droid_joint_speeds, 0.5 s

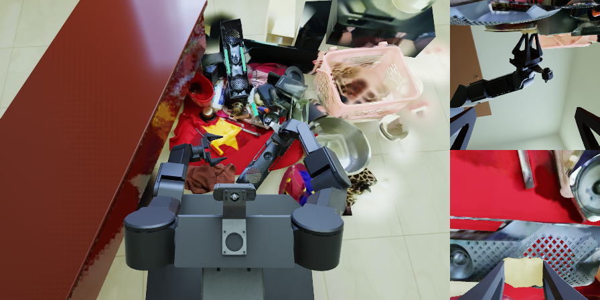R joints -35 25 41 -49 -26 41 52, 480 -236 105, 12 18 -98, 81 -58 -1, 36. L joints 28 -3 -7 29 116 54 -77, 423 25 143, 16 -99 5, 99 16 3, 100. Camera -29 22 1368, 34 -1 -94, -1 -100 0

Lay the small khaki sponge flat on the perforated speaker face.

[-0.03, -0.02, 0.04, 0.14, 0.07, 0.02, -0.14, 1.00, 0.00, 0.00, 0.00, 0.00, 0.00, 0.00, 0.00, 0.00]
